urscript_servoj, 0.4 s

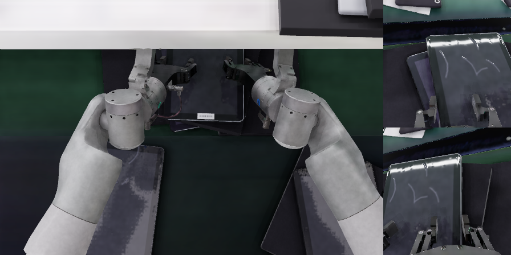R joints 29 12 -34 -82 70 38 -39, 591 -50 84, 69 27 -67, 4 -94 -34, 35. L joints -28 15 30 -81 -54 46 23, 593 77 85, 68 -30 -66, -21 -95 22, 51. Camera 132 53 1098, 31 -1 -95, -2 -100 0
servoj([0.5033, 0.2170, -0.5992, -1.4302, 1.2253, 0.6587, -0.6811]) # right
rq_move(129) # right
servoj([-0.4874, 0.2533, 0.5293, -1.4206, -0.9378, 0.8079, 0.4027]) # left
rq_move(71) # left

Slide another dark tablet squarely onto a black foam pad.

servoj([0.3922, 0.1455, -0.5704, -1.5324, 1.1994, 0.5281, -0.8808]) # right
rq_move(132) # right
servoj([-0.5990, 0.3291, 0.6499, -1.3187, -0.8972, 0.7976, 0.1182]) # left
rq_move(76) # left
